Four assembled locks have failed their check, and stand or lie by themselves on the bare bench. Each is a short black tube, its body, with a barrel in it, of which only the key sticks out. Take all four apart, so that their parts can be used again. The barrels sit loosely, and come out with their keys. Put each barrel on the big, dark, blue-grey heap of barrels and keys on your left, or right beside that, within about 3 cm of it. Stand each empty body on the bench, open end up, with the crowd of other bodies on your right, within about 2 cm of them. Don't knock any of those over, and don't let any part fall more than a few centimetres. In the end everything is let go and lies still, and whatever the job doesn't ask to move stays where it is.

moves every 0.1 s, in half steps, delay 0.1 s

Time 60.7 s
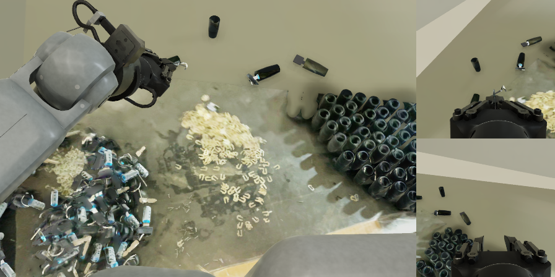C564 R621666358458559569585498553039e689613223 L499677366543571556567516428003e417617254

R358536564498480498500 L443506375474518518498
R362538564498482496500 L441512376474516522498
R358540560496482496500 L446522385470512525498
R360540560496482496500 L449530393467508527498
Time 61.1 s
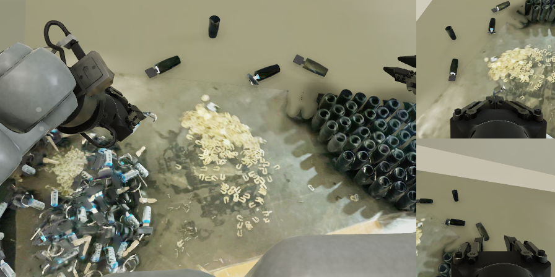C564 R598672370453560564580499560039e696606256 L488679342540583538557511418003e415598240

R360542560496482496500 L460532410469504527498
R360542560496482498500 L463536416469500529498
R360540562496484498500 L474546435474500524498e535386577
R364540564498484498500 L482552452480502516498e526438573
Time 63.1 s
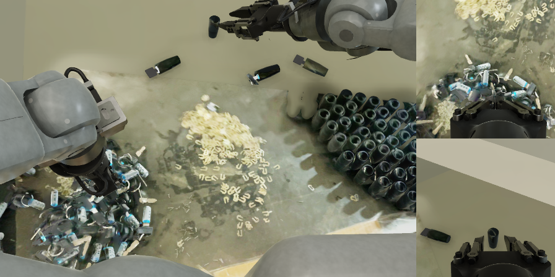C564 R524693408440565547561500579039e644607332 L475696317515598509554500416003e427561261

R489516511 L500500500500500500522
R476532520 L500500500500500500522
R472536518 L503472510500500498517e535448515
R473532514 L504444522500500498505e553422511
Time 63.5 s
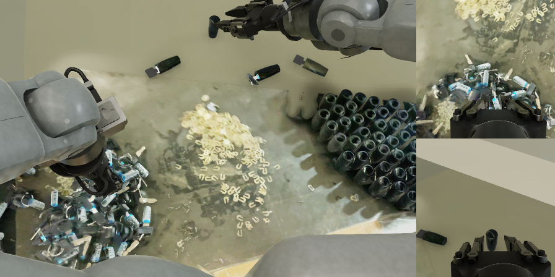C564 R522695411440565547562499579039e641608333 L475696317515598509554500416020e427561261

R481522510 L501466574507498485500
R487514507 L514498620515494467500
R496506502500500500461 L508520639519492462514
R500502500500500500461 L508524641521494462514
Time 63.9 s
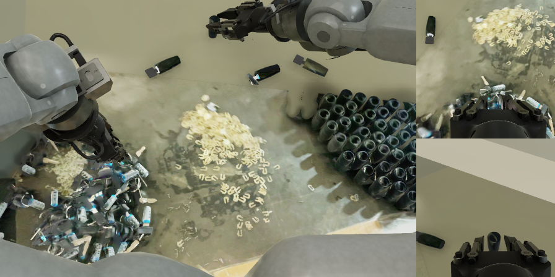C564 R518700413440565547561500579033e636611335 L479691334532593516555495417026e429559266

R500492500500500500474 L506528639523494464510
R500484500500500500479 L508530639525496464500
R500470500500500500479 L508530633525498466500
R502456504500500500479 L503530631527500470500
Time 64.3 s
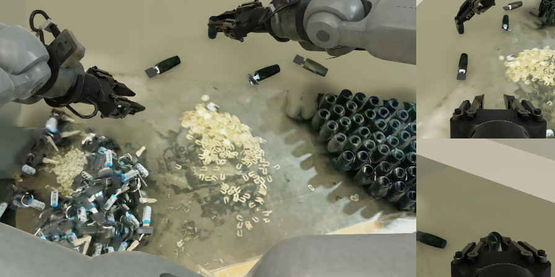C564 R518699412440566546561500579023e636611335 L483695362556576532555495417038e424577277

R503466506 L501526602522502480500e512564565
R501482506 L497524576517500487500e512554549
R502496502 L498512540509500493500
L497506512
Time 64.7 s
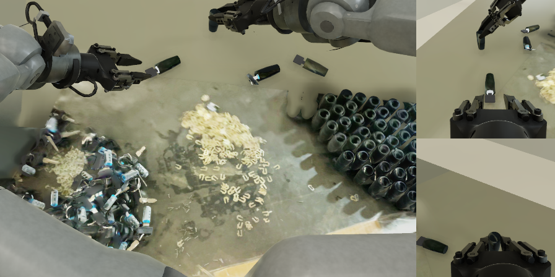C564 R518694413440566546561500579023e637608335 L485699381567561542554499416038e426588289

hold
hold
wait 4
R528498478 L515514509
R556496457 L532530521
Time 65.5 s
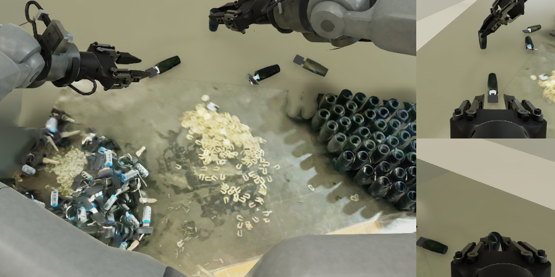C564 R518694412440565546561500579023e639608334 L485700383567561542554499416038e427589291

R594494436 L538536523500498500500
R615490422 L532534523
R624488415 L523526516
R626488415 L517518514
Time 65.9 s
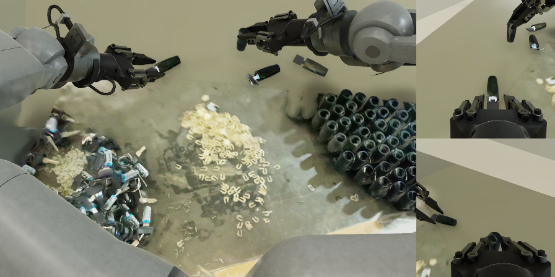C564 R535692397440566545560500580023e656605325 L492707387567561543554499416038e431592298

R619488420 L505508508500500500462
R613488424e602498392 L502502502500500500462
R600492433502504502490e587504395 L498492502500500500475
R592500440 L498484502500500500479
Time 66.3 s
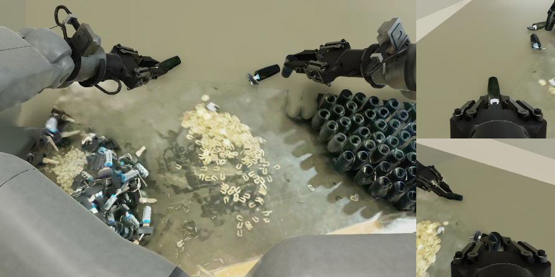C564 R557690381440565546560499580023e676602307 L494708388567561542554499416022e432593300

R568524454 L498470502502500500479
R549542472 L500462500500500500479
R523552484 L500474500
R509554491 L500490500
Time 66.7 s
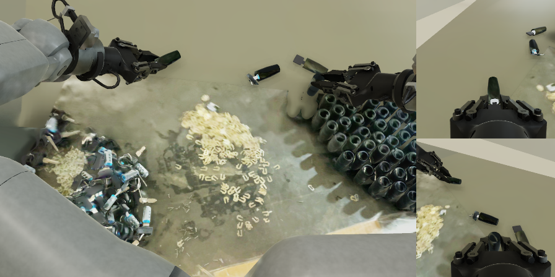C564 R569693374440564547561499579023e685604295 L493703388567561542554499416022e431591298

R502532496
R500516496
R498504500
hold
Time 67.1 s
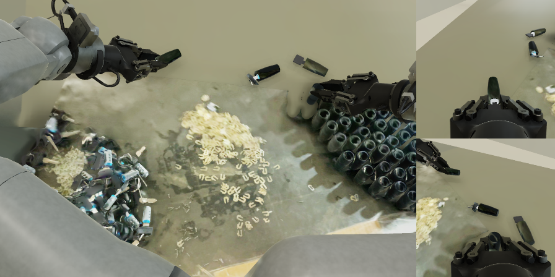C564 R570700372440565547562500579023e685605295 L494702388567561542554499416022e431590298

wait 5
R502502500498500500514 L517496493509512511490
R502502500498500500511 L533494485516524521490
R508472499500500500508 L561488473523538530490
R512438497 L571486468529546537490
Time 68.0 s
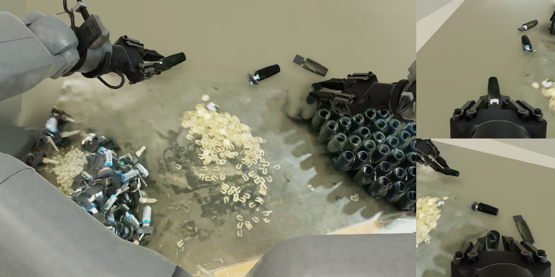C564 R570700372440565546561500579031e685605294 L497702386564565540543512411022e433586299

R552412505 L580484463529548537490
R586402508 L578486461529550539490
R609406514504504500528 L576488458529550539490
R609408512504504502528 L578486461531550539490e546452524
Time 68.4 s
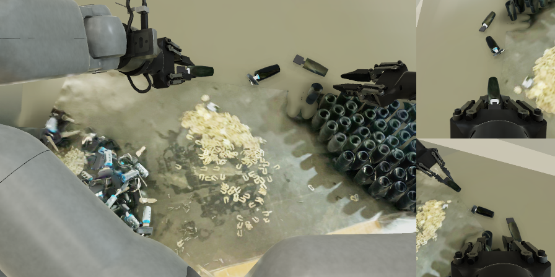C564 R581687370440566544560501580036e691602280 L511699380557575534503540408022e441575304

R591424512504506502520 L576488460531550541490e554452527
R573440514504506502506 L580486461529550539490
R536464507 L580486461529550539490
R515482509 L576486460531550541490
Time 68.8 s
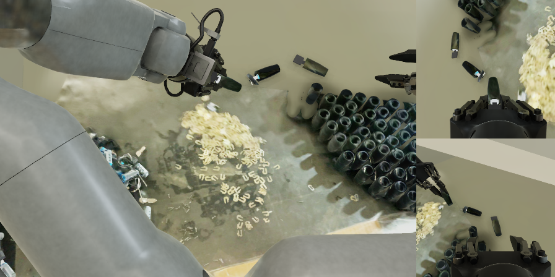C564 R596675371440566546561501579060e695604264 L525697373544583534457553427022e454565310

R502492502 L576488458531550541490
R502494502 L578488459529550541490
R502494502 L576488460529550539490e596472523
R500494502 L574488462529550539490e591484520
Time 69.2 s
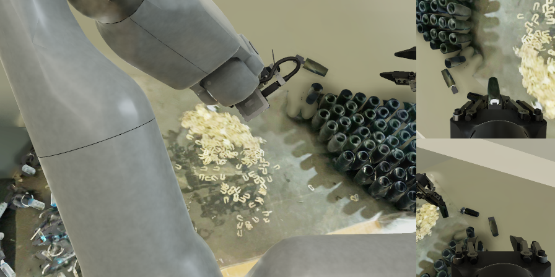C564 R597674371440565546561500579060e696604263 L539694367531586541421547461022e476555316

R500494502 L574490460527548538490
R500496502 L576490460529550541490
L567490466529546539490e585504514
L561492467525542534490e517544532
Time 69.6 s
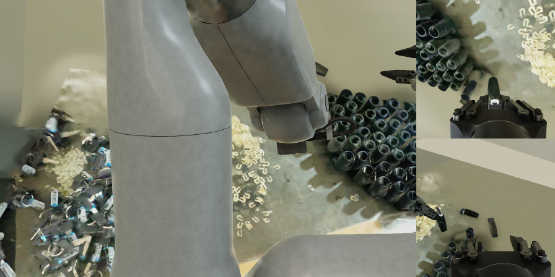C564 R598673371440565547561500579060e696604262 L553692361521584550403524502022e498552319

L559504469518534526490
L557510471516528520490
L542526480511518513490e496582544
L530542483503510506490e490586541
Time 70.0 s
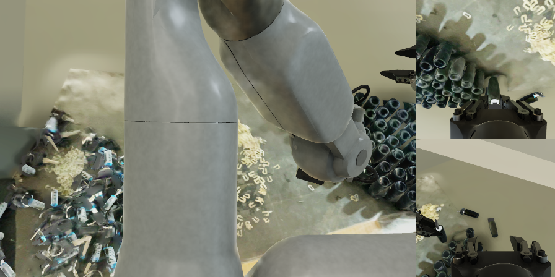C564 R598673371440565547561500579060e696604262 L564692356518579558404502527022e501562326

L515548491
L506544497
L500524502e491538513
L500510500e483526509
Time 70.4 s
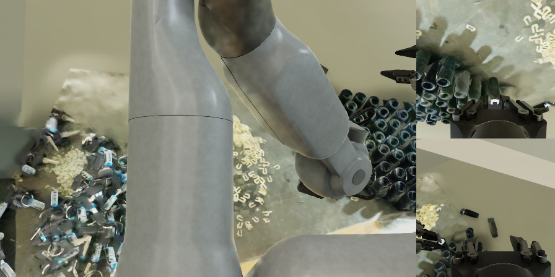C564 R598673371440565547561500579060e696604262 L566700354518579558405500530022e501574331

hold
L504500500
hold
hold
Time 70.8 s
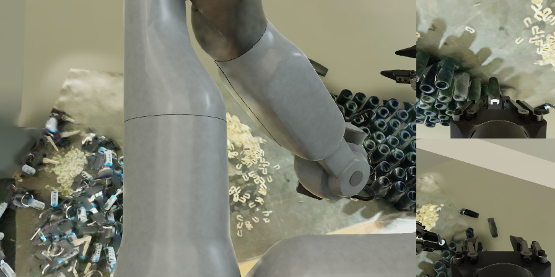C564 R598673371440565547561500579060e696604262 L566701354518579558405500530022e498577332

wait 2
L500500500500500500515
L500500500500500500515
L500486500492492503512e459522504
L498474500481482506500e444528503
L506470503482480500500
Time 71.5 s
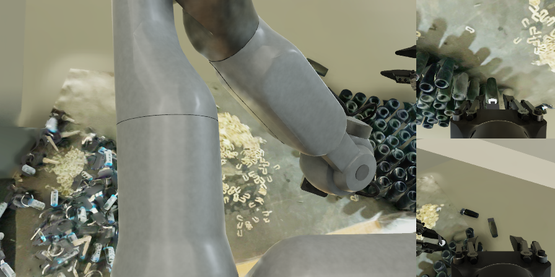C564 R598673371440565547561500579060e696604262 L565699354514583555403499526035e495579332

L508474503486484501500
L502486500492490501465e476528504
L504492504500496500465e471540506
L500498496498500498477
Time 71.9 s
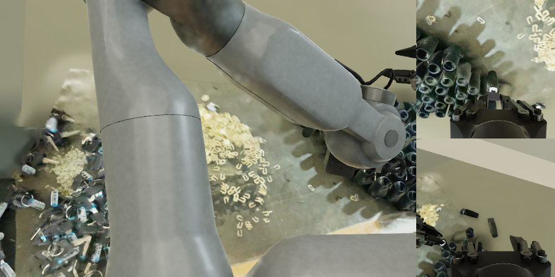C564 R598673371440565547561500579060e696604262 L566695355508587550401499516022e489582332

L503492494498502500480
L500474496498500500480
L502458498500500500480e474504496
L502452500e470502493
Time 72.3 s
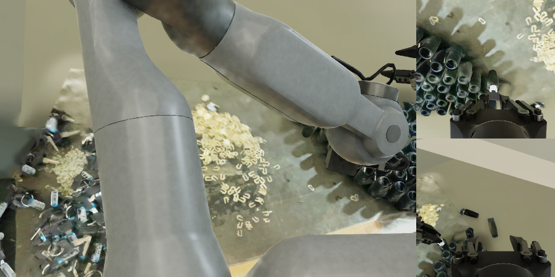C564 R598673371440565547561500579060e696604262 L566691355507587549401499516021e486583332

L505456494
L502472496
L500490500
hold
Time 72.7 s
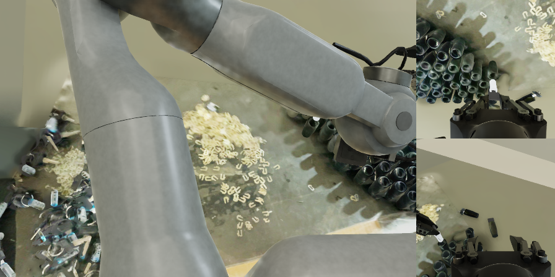C564 R598673371440565547561500579060e696604262 L566684355508587549401500516021e482582331

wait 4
L475494488490492503490
L448488475481484508490
L425476467473474510490
L407474458467466509490
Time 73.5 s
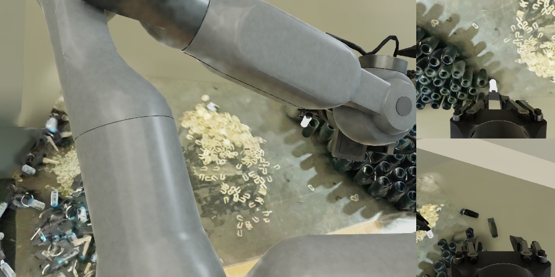C564 R598673371440565547561500579060e696604262 L558683350500592539400496508021e477581329

L395476457466458503490e427458457
L390484450464454499490e420454447
L380490453468448497490
L378498449468444493490
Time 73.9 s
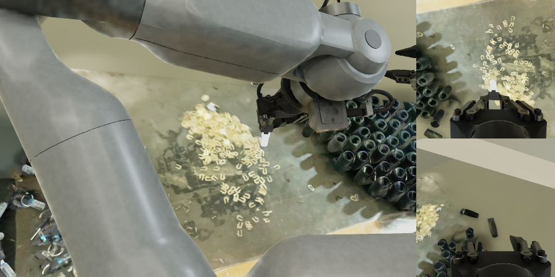C564 R598673371440565547561500579060e696604262 L539680340490598515402493483021e464575322

L380500445469442489490e386496408
L382500445473440488490e389494390
L378498449477440484490
L379502443477440482490
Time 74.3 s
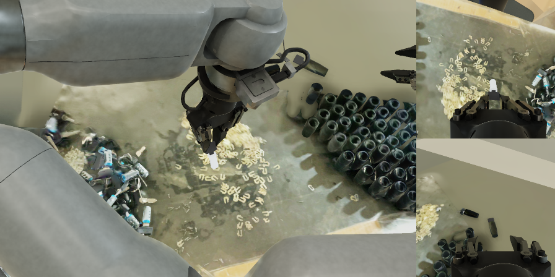C564 R598673371440565547561500579060e696604262 L511679327499599487420491441021e438577299

L384510444482442478490e401558329
L390516446484444475490e420576314
L398524451488448473490
L407532460492452473490
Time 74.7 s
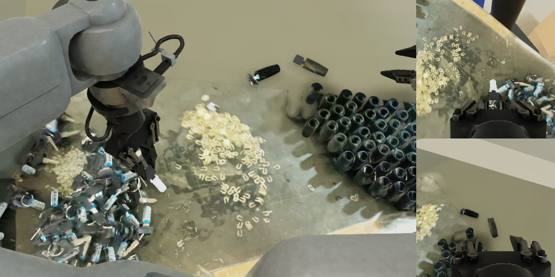C564 R598673371440565547561500579060e696604262 L487681315523595478449493415021e418592264

L421534465496458474490
L428536472500464474490
L447542481502474482490
L461546489501482490490
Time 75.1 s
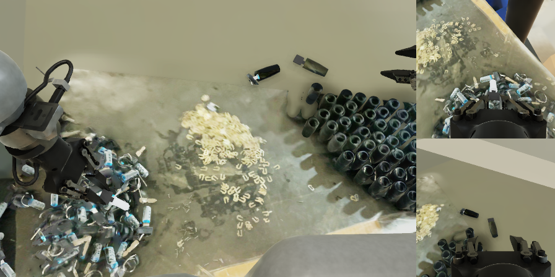C564 R598673371440565547561500579060e696604262 L472689308546588485473498404021e417615234

L481544492500492496490
L490544495e496472502
L498524498e493470507
L496508496
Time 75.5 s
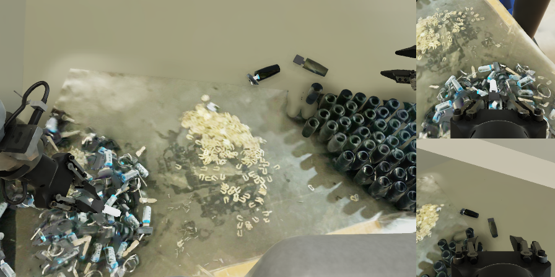C564 R598673371440565547561500579060e696604262 L468697307549586489478500402021e418617229

hold
hold
L498500502500500500515
L498500502500500500515
L507472511502502500512
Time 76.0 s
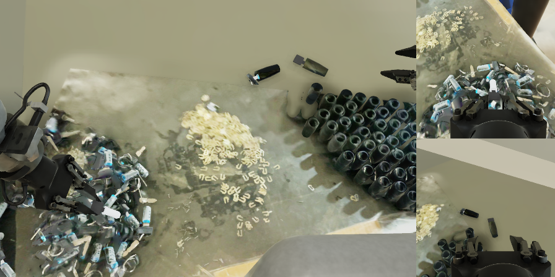C564 R598673371440565547561500579060e696604262 L468698307549586488478499402026e418615230

L517442518506504501500
L542456550528528500500
L566486574546548500500e485460551
L570502568544550502500e487456557
